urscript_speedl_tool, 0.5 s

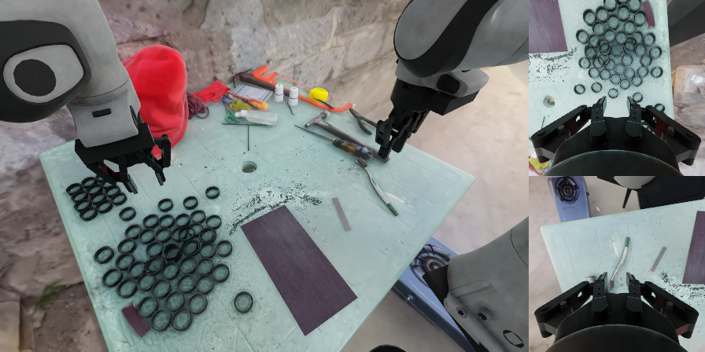R 280 350 415, 2 100 -5, -85 -1 -52, 38. L -231 358 322, 0 100 0, -89 0 -45, 41. Camera 464, 0 73 69, 100 0 0

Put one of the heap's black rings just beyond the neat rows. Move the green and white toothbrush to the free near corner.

speedl(in_tool([0.006, 0.012, 0.067, -0.02, 0.01, 0.42]), a=5) # right
rq_move(141) # right
speedl(in_tool([0.012, -0.082, 0.072, 0.00, 0.00, 0.45]), a=5) # left
rq_move(131) # left
